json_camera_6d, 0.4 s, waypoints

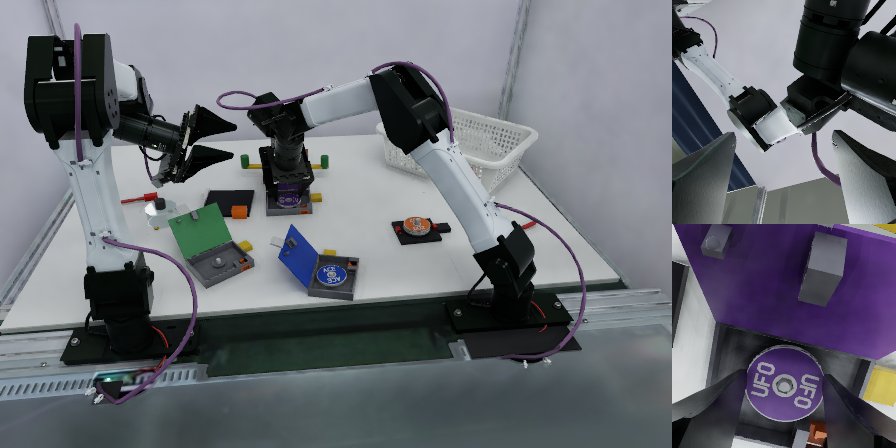R -113 -73 1138, -16 37 91, 96 -17 24, 55. L -206 -153 937, 88 24 40, -3 -83 56, 72. Camera 607, 0 -83 -56
{"right": {"position": [-0.113, -0.073, 1.138], "rotation": [-0.246, -0.911, 0.331, 0.956, -0.173, 0.235], "gripper": 0.055}, "left": {"position": [-0.206, -0.153, 0.937], "rotation": [-0.470, 0.508, 0.722, -0.028, -0.826, 0.563], "gripper": 0.072}}

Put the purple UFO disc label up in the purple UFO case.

{"right": {"position": [-0.113, -0.074, 1.138], "rotation": [-0.239, -0.914, 0.327, 0.957, -0.165, 0.240], "gripper": 0.069}, "left": {"position": [-0.206, -0.152, 0.937], "rotation": [-0.463, 0.512, 0.723, -0.016, -0.821, 0.571], "gripper": 0.073}}
